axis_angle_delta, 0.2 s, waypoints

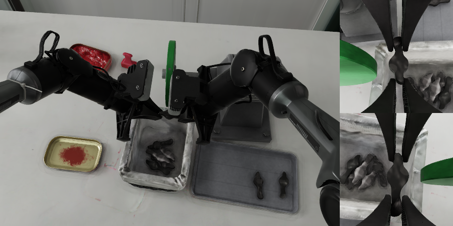R 364 -32 135, 11 49 -87, 99 5 15, 11. L 362 32 135, 11 -70 -71, -99 -1 -15, 7. Camera 1 -38 724, 53 6 -85, 10 -99 0

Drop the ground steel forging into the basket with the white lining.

right position: 0.1 0.2 0.1; rotation: 0.91 -0.29 0.31 0.4; gripper: 0.0
left position: 0.2 0.0 0.1; rotation: -0.88 -0.01 0.48 0.4; gripper: 0.0
